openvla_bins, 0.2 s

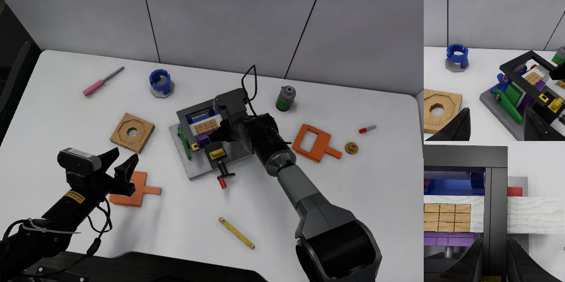R 46 -39 834, -20 -10 98, 93 -34 15, 18. L -189 35 695, 42 -58 70, 91 26 -33, 44. Camera 870, 0 -38 -92

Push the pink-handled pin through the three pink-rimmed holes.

128 128 129 128 128 128 0 128 128 128 128 128 128 109
